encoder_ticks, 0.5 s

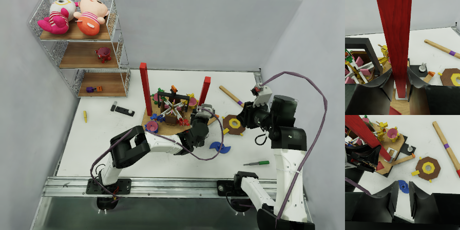R joints -5 52 72 -58 -22 -10, 232 -267 295, 77 30 -56, 31 -95 -8, 20. L joints -69 117 71 44 -61 0, 324 -113 189, 99 -14 0, -14 -99 -1, 22. Camera -160 31 953, 51 -2 -86, 1 -100 3
1987,2643,2863,1393,1797,1937,20,1262,3374,2861,2550,1357,2047,22

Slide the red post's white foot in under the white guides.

1987,2643,2863,1393,1797,1937,20,1266,3379,2865,2559,1355,2051,0
